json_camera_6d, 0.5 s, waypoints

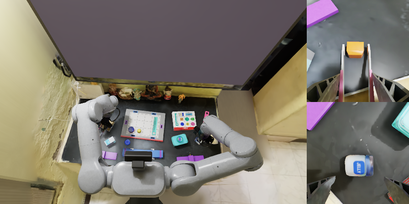R 324 251 1256, -3 48 88, -74 -60 31, 63. L -366 190 1297, -34 75 56, -77 -57 29, 42. Camera 1285, 2 -48 -88
{"right": {"position": [0.324, 0.251, 1.256], "rotation": [-0.673, 0.641, -0.369, -0.739, -0.600, 0.305], "gripper": 0.063}, "left": {"position": [-0.366, 0.190, 1.297], "rotation": [-0.541, 0.330, -0.774, -0.767, -0.570, 0.294], "gripper": 0.042}}

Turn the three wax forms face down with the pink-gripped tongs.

{"right": {"position": [0.324, 0.251, 1.256], "rotation": [-0.671, 0.642, -0.370, -0.741, -0.599, 0.305], "gripper": 0.065}, "left": {"position": [-0.364, 0.191, 1.297], "rotation": [-0.555, 0.335, -0.762, -0.756, -0.584, 0.294], "gripper": 0.020}}
